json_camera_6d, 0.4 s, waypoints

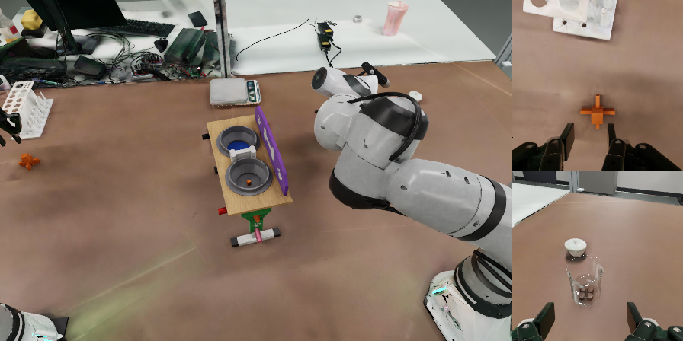R 460 -235 1171, 80 9 60, 38 69 -62, 80. L -771 -94 1028, 0 62 78, 95 -25 19, 40. Camera 857, 0 -62 -79
{"right": {"position": [0.460, -0.235, 1.171], "rotation": [0.466, -0.721, -0.513, 0.385, 0.687, -0.616], "gripper": 0.080}, "left": {"position": [-0.771, -0.094, 1.028], "rotation": [-0.311, -0.745, 0.590, 0.950, -0.245, 0.191], "gripper": 0.040}}

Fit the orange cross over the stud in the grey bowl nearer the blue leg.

{"right": {"position": [0.466, -0.240, 1.178], "rotation": [0.463, -0.690, -0.556, 0.379, 0.721, -0.580], "gripper": 0.080}, "left": {"position": [-0.771, -0.094, 1.028], "rotation": [-0.310, -0.746, 0.590, 0.951, -0.245, 0.190], "gripper": 0.040}}
